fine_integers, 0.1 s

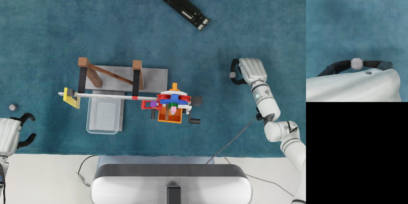R 530 -284 45, -1 50 -87, 100 3 1, 23, tips 2 104 109, -9 123 136, -14 82 80, -29 82 69, -48 84 66. L 318 389 188, 28 -53 -80, 94 -2 35, 40, tips -4 93 116, 13 126 139, 14 82 75, 29 81 63, 47 85 58. Camera 218 13 1135, 19 0 -98, 0 -100 0
52981,-28415,4461,-19025,-19555,-5140,2255,190,10397,10859,-944,12296,13629,-1367,8221,8004,-2911,8190,6867,-4822,8426,6601,31753,38921,18775,18768,16588,-1970,3975,-358,9290,11644,1345,12571,13871,1384,8212,7550,2884,8128,6349,4679,8516,5817

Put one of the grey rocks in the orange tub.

52221,-27657,5766,-18741,-20773,-5343,349,190,10396,10861,-945,12374,13651,-1359,8224,7981,-2911,8190,6867,-4822,8426,6600,31759,38894,18783,18783,16566,-1970,4682,-368,9336,11590,1348,12501,13856,1384,8212,7550,2884,8128,6349,4679,8517,5816
